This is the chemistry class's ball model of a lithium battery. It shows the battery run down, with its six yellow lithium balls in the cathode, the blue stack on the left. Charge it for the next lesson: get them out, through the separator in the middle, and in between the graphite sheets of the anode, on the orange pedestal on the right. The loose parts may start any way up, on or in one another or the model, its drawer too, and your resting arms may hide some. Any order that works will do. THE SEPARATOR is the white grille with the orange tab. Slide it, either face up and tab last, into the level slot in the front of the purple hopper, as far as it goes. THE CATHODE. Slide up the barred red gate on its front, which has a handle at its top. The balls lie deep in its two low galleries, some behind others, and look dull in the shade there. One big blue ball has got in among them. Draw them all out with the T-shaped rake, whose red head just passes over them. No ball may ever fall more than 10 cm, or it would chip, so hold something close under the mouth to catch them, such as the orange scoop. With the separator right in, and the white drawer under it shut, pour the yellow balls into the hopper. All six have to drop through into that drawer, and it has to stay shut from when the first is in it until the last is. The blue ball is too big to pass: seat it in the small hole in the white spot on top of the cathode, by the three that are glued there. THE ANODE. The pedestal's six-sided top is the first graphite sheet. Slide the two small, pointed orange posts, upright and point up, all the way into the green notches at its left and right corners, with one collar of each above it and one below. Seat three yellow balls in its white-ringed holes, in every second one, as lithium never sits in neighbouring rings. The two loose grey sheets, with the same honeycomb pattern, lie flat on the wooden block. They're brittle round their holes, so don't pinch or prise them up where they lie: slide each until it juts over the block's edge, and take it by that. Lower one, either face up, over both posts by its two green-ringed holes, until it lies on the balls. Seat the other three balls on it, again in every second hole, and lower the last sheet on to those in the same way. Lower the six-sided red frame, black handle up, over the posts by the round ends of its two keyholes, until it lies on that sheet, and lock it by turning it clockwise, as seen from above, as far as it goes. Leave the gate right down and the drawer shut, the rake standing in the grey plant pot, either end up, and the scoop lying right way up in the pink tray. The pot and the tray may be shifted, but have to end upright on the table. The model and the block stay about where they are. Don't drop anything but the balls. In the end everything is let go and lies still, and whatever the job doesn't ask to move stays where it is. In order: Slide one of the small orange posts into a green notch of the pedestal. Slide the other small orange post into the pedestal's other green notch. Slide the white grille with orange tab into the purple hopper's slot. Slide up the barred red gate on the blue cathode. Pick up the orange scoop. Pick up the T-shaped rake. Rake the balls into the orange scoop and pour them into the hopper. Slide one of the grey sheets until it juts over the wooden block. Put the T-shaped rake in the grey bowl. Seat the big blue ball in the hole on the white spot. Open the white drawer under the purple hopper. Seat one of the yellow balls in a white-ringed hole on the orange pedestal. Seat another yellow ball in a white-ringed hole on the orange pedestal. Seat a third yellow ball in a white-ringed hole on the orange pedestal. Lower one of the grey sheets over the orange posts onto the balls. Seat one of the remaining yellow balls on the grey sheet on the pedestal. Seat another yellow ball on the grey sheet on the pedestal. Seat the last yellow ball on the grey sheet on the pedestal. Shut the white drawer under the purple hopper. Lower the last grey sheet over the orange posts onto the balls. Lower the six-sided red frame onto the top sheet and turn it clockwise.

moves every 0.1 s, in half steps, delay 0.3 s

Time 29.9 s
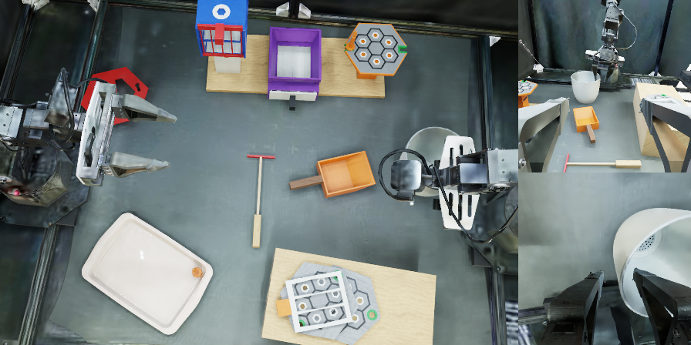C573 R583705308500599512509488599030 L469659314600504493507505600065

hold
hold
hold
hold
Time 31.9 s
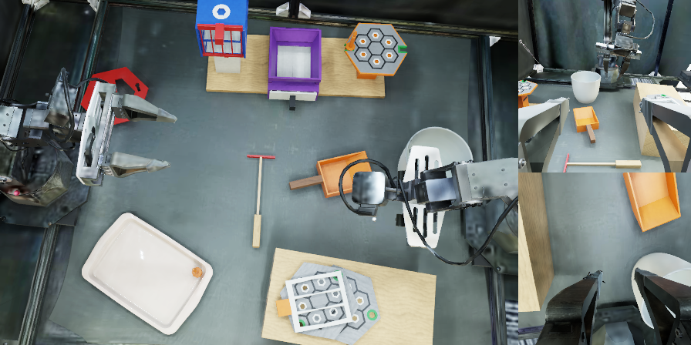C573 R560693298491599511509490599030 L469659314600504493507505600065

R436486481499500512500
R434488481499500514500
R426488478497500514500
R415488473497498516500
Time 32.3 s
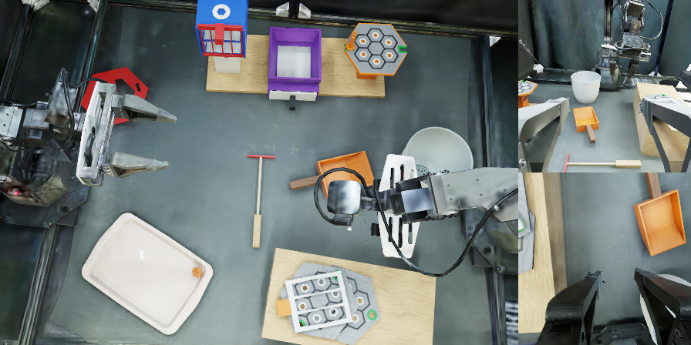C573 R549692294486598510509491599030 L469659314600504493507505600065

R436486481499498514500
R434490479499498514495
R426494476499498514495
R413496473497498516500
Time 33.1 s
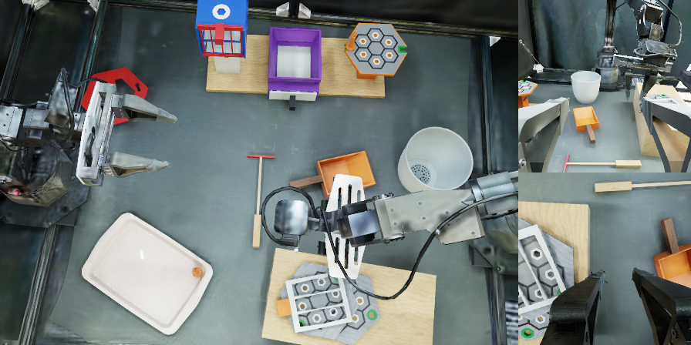C573 R526694287475597508509494599026 L469659314600504493507505600065

R436494479497498514500
R436494481499500514500
R428498478499500516500
R415500473497498518500
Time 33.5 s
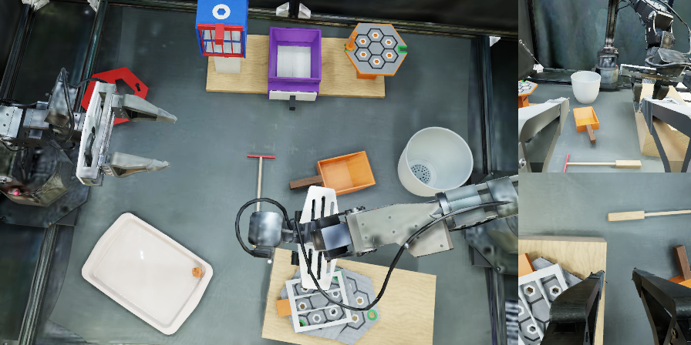C573 R515697283470595508509495599026 L469659314600504493507505600065

R436492479497498516500
R434490481497498516500
R424492478497498518500
R416496475497498518500
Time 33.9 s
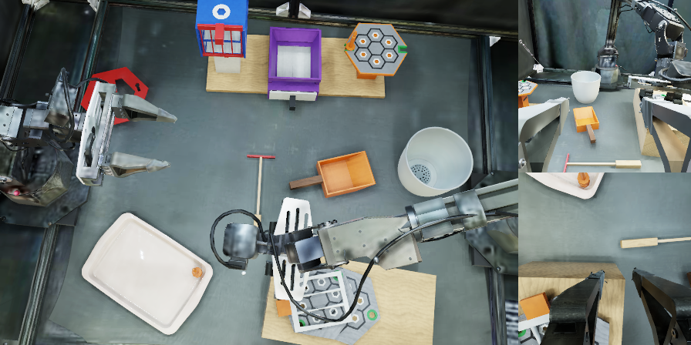C573 R503701278464593507509496599026 L469659314600504493507505600065

R436490479497500516500
R438488479497500516500
R438490479497498516500
R436490483499498516500
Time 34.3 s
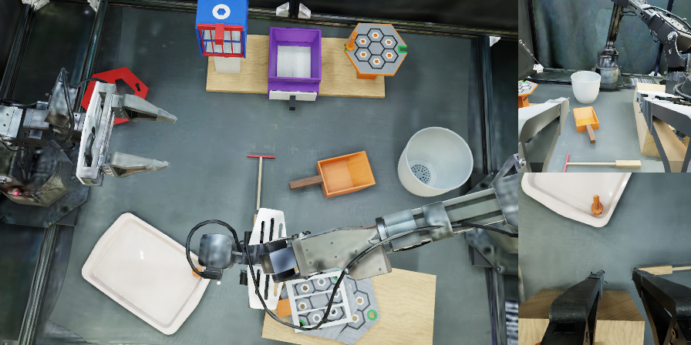C573 R492705275459591506509497600026 L469659314600504493507505600065

R445484485499498514500
R455478486497498514500
R465480491497500512500
R471480494497500510500
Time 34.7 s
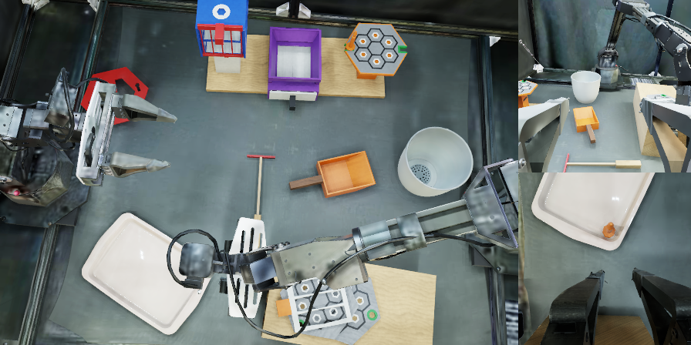C573 R485708272455589506509498600026 L469659314600504493507505600065

R476480498499500508500
R476478498499500508500
R478480500499500508500
R476478502499500510500
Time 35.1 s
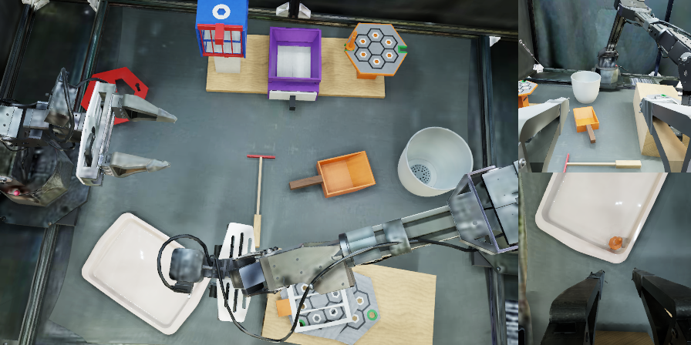C573 R480711271454589505509499600026 L469659314600504493507505600065

R478478502499500508500
R480474502499500508500
R482464503499500508500
R486466503499500508500
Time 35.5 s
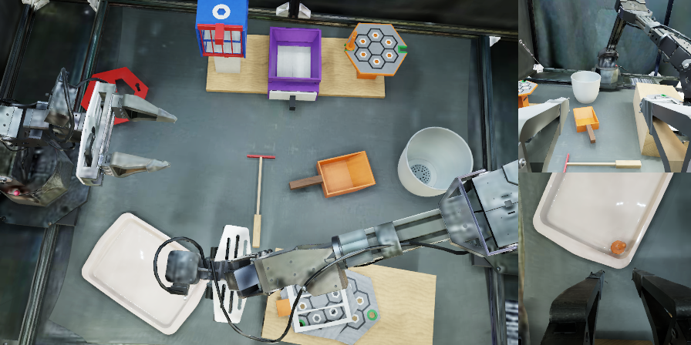C573 R479714271454589505509498600026 L469659314600504493507505600065

R488466505499500508500
R488464503499500508500
R488466505499500508500
R490468505499500508500
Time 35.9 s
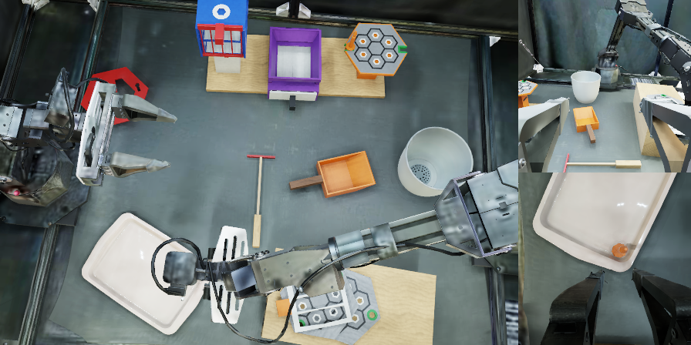C573 R478714270454588505509499600026 L469659314600504493507505600065

R490468503499500508500
R494474502
R498484502
R498492502
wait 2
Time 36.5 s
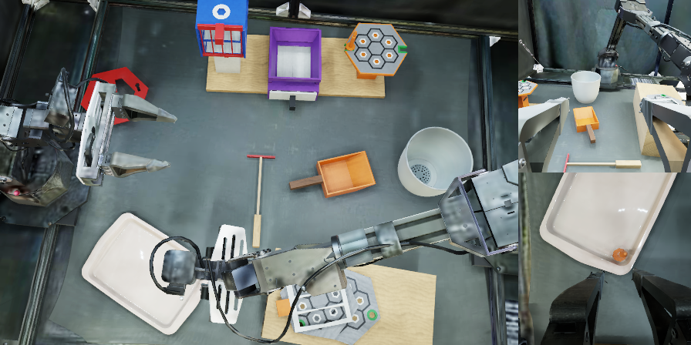C573 R477710270451587505509499600026 L469659314600504493507505600065

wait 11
R502504502
hold
hold
hold
hold
hold
hold
hold
R490518505500508500500
R483530507500514500500
R484534503500514498500
R484538503502512498500
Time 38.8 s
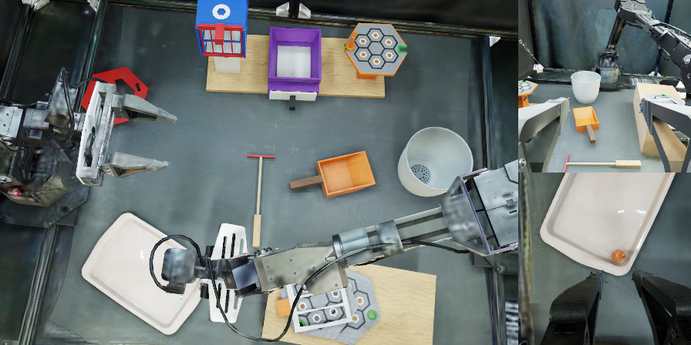C573 R477710271450587505510500599026 L469659314600504493507505600065

R484536501502510498500
R484536503502510498500
R488532501502508498500
R490524499
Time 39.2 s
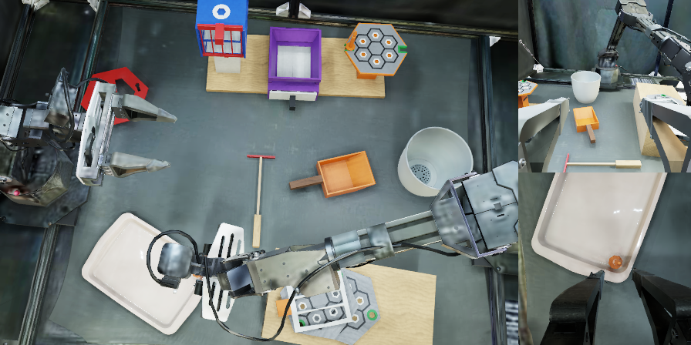C573 R474713272451587509518500598026 L469659314600504493507505600065

R490526499
R492526495
R490528499
R488524499
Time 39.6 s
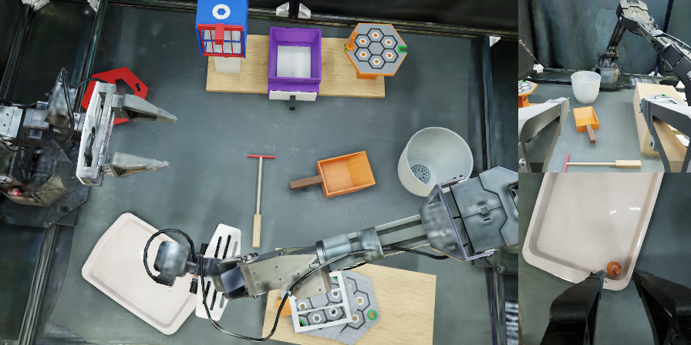C573 R473717273451587511522500598026 L469659314600504493507505600065

R490520497
R494518497
R494512499
R496512496
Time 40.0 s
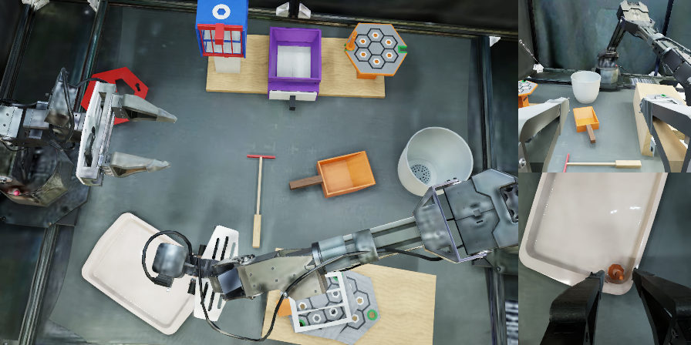C573 R472719273452587511522500598026 L469659314600504493507505600065

R496512500
R496510498
R498510498500500500475
R500508500500500500475
R500504500500500500488
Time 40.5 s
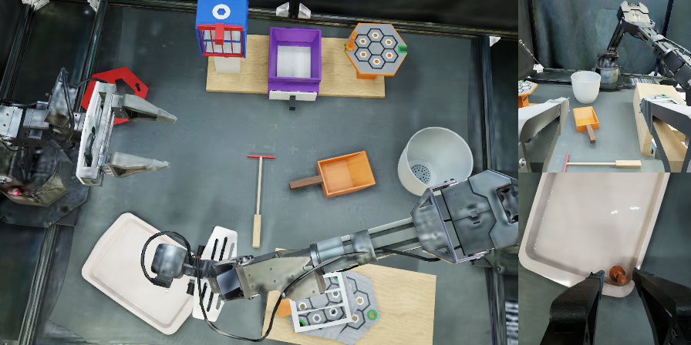C573 R471720273452587511522500598026 L469659314600504493507505600065

R500502498500500500494
R502502500500502500494
R500502500500500500494
hold
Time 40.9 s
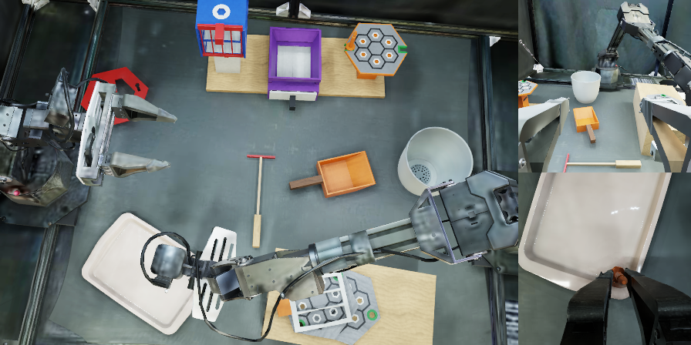C573 R471720273451587511522499598008 L469659314600504493507505600065

hold
R502504500
hold
hold
hold
R502504498
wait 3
R502480502
R500456500
R504430504
R506402505500496504494
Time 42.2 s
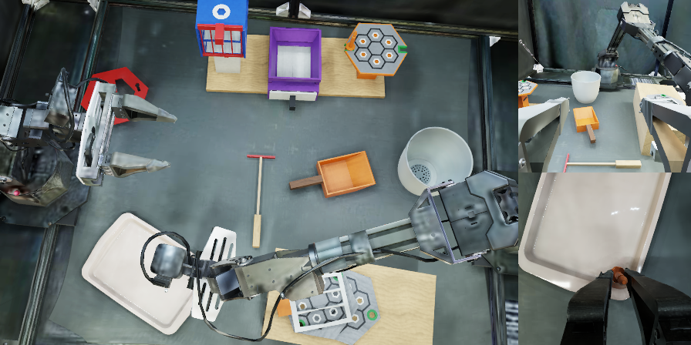C573 R471720273451587511522500598007 L469659314600504493507505600065

R514370521501488508494
R523354532501482508494
R538356543501480508494
R548366548501480508494
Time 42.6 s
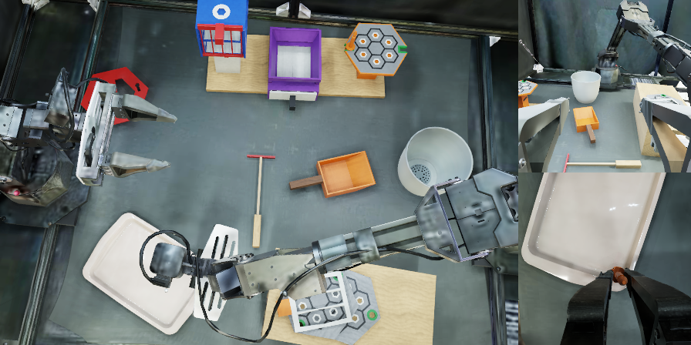C573 R473711273453588510518498598007 L469659314600504493507505600065

R563384557500480506494
R574398566502482504494
R574428568502486500494
R571452562502490496494
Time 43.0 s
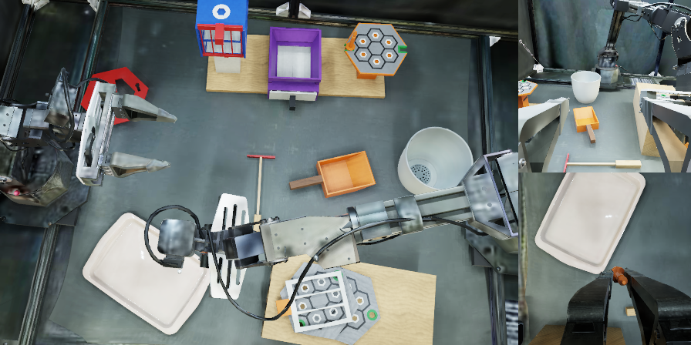C573 R480690282449586505504496600007 L469659314600504493507505600065

R567468557502492496494
R545480534
R545486534500496496494
R554492542501494494494
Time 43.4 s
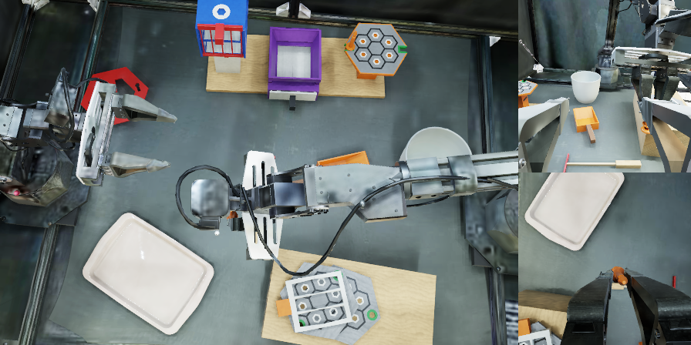C573 R490681292450586503496494600007 L469659314600504493507505600065

R565492553501494494494
R548494542
R547492540500500496494
R556498542500496494494
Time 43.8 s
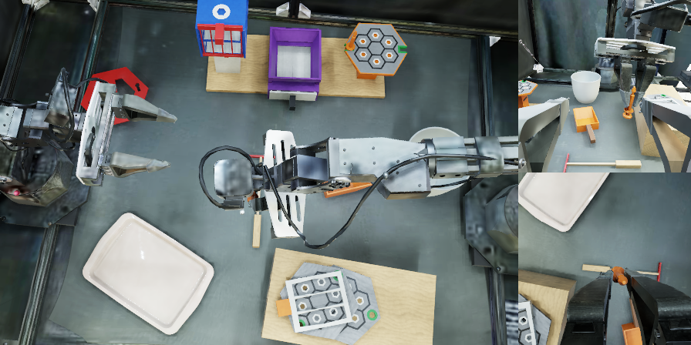C573 R499680300452588502491493599007 L469659314600504493507505600065

R562496551500496496494
R545498540
R545498538498500498494
R553500540
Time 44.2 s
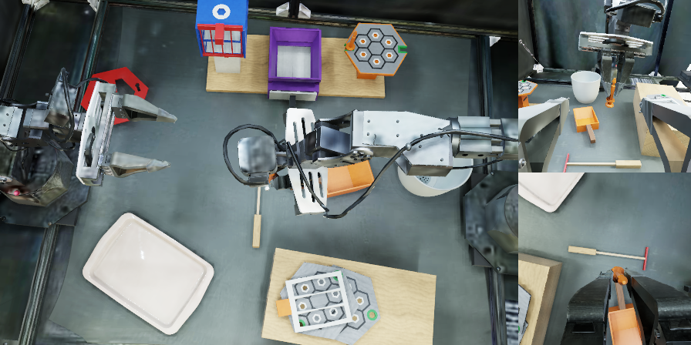C573 R507679308455589502489492599007 L469659314600504493507505600065

R563500553498500496494
R545502538
R545502536
R551502538
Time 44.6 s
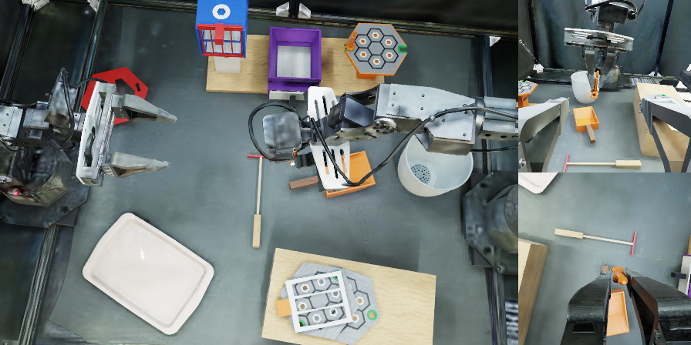C573 R517679318456590502487491599007 L469659314600504493507505600065

R562502551
R545502538
R545504534
R551504538498502500494
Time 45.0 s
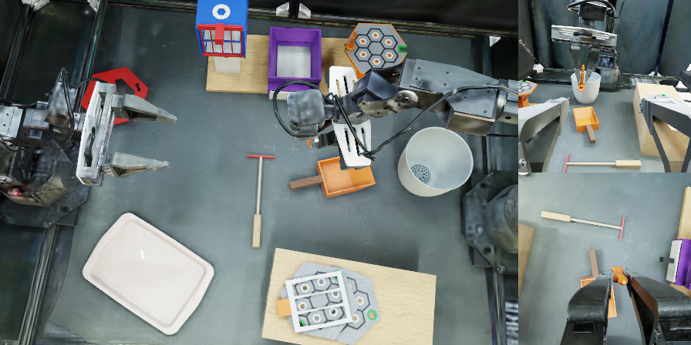C573 R524679324456590502487491599007 L469659314600504493507505600065

R562504551
R545504538
R543508535498504498494
R549506538498504500494
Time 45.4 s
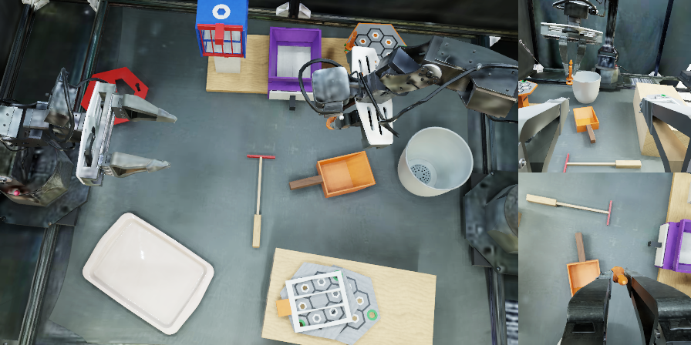C573 R534678334456590503488491599007 L469659314600504493507505600065

R558506549498506502494
R545508536496506500494
R543506533496506500494
R547508534498506500494
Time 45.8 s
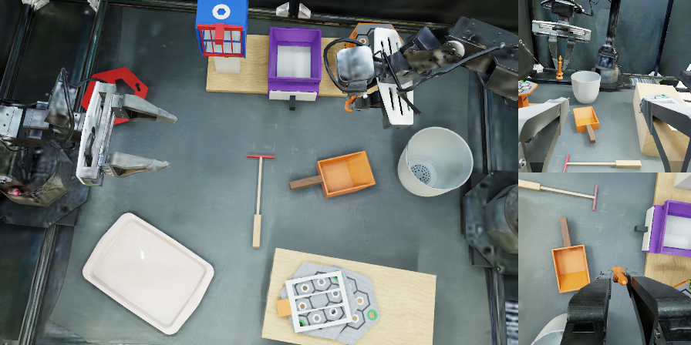C573 R540678341455589504489489599008 L469659314600504493507505600065

R558508549498510502494
R543508535498508502494
R543510535496508502494
R547510538496506502494
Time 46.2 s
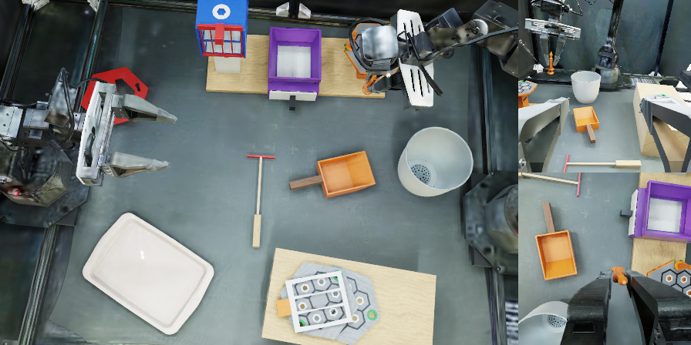C573 R549678349454589507492488599008 L469659314600504493507505600065

R558512551496510502494
R543510535496508502494
R541516533496506502494
R545524534494504502494
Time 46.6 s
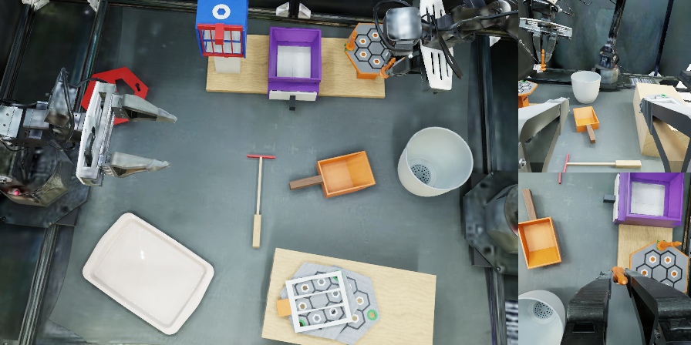C573 R557678357453588510496487599008 L469659314600504493507505600065

R554530546494508502494
R539524533492508501494
R534536527490506501494
R535548529488502501494
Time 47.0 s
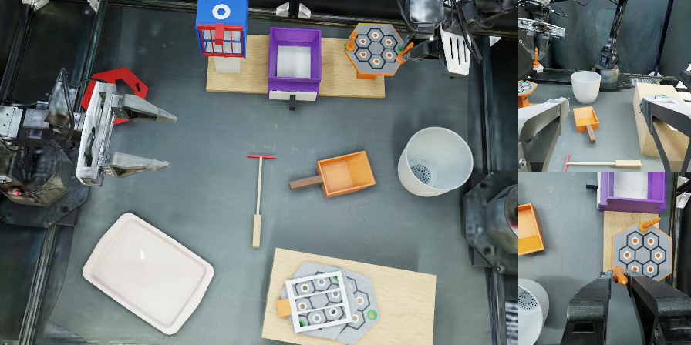C573 R566679365452587513499485599008 L469659314600504493507505600065

R545556540486506501494
R534544527488506501494
R524544518486502503494
R517546513484498503494
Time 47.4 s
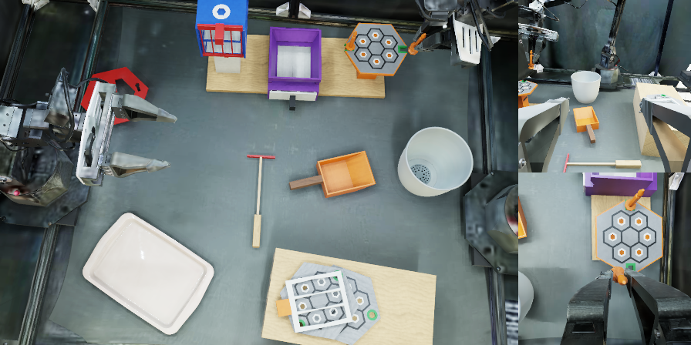C573 R573684372452587512502487599008 L469659314600504493507505600065

R519548516484500503494
R517540517488502503494
R509526509490500503494
R505520510492500503494
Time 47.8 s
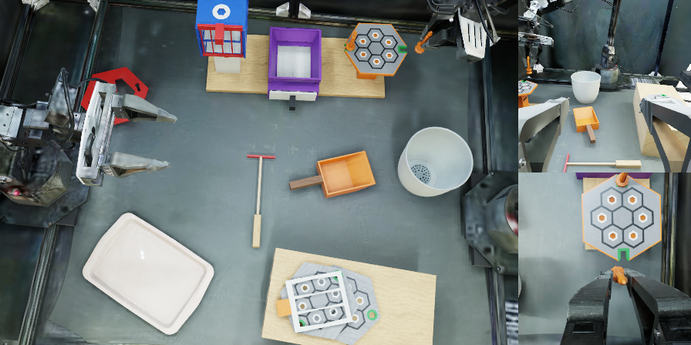C573 R578691377452588508503492600008 L469659314600504493507505600065

R501518508492500503494
R501518510492500503494
R501516508494500502494
R495512506494500502494
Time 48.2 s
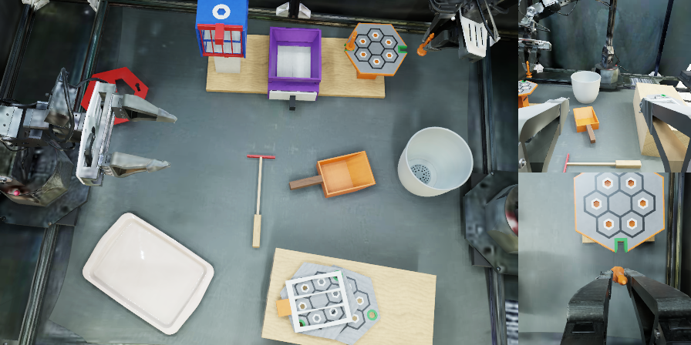C573 R581696379452588504503496600008 L469659314600504493507505600065

R486508505
R482508503
R484504503
R486502499
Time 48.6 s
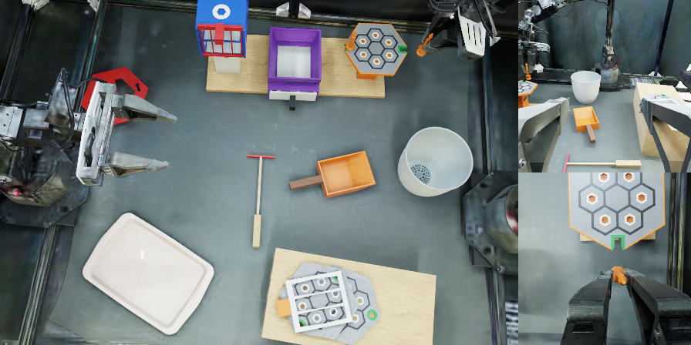C573 R581698380452588502503499600008 L469659314600504493507505600065

R488502497
R490502499
R490502497
R492502497
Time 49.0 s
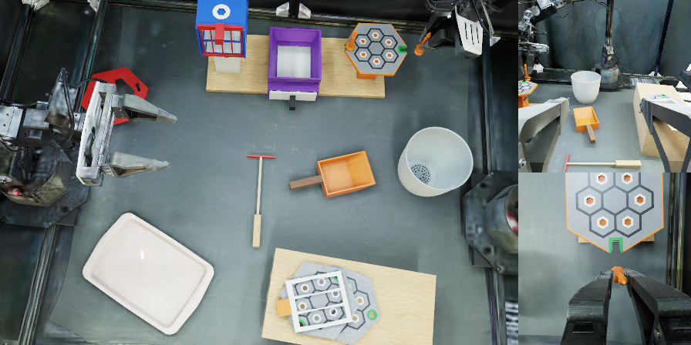C573 R581699381452588502502498600008 L469659314600504493507505600065

R492500499
R496500500
hold
hold
hold
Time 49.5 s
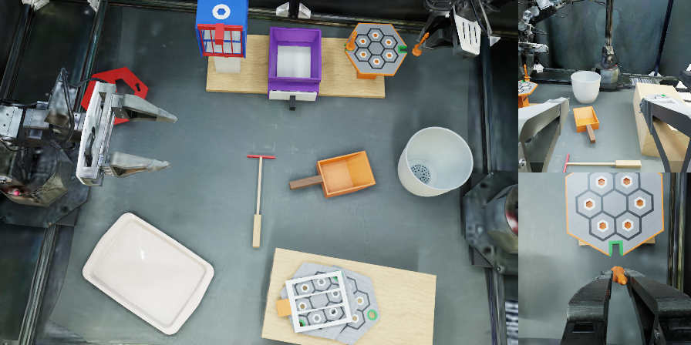C573 R579699381451587502503499600008 L469659314600504493507505600065

hold
R494500500500498502494
R488500499
R484500497498494502494
R482502497498494502494
R486500499
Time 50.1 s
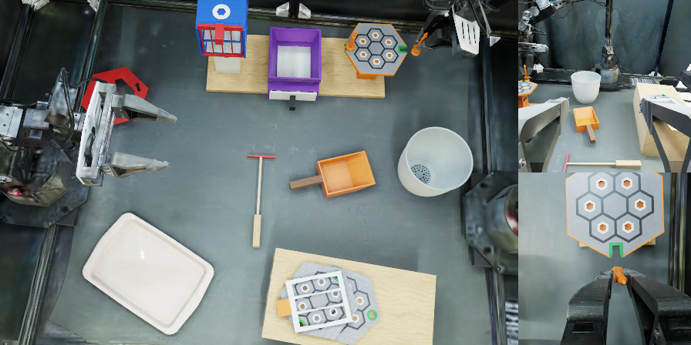C573 R579699381451587501503500600008 L469659314600504493507505600065

R494502499
hold
hold
hold
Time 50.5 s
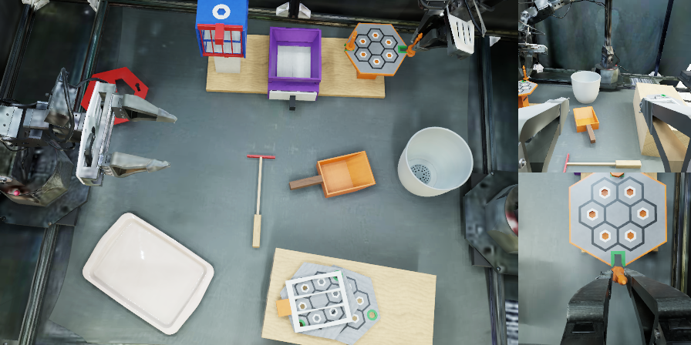C573 R576699380450586499501501600008 L469659314600504493507505600065

hold
R496500498
R492500499
R490500499
R488498503
R488498503
R488498503
R490500503
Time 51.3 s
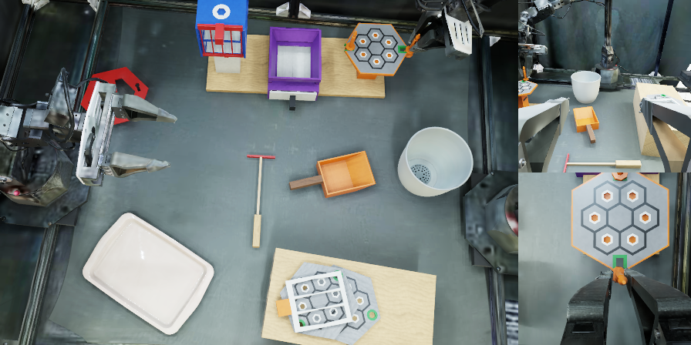C573 R575699380450586498499501600008 L469659314600504493507505600065

R488498501
R490498501
R494500499
hold
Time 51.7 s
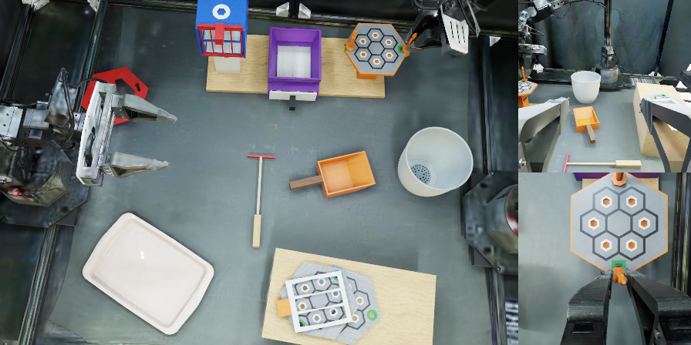C573 R574699380450586499500501600008 L469659314600504493507505600065

hold
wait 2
R496498500
R492496501498500500494
R490496501
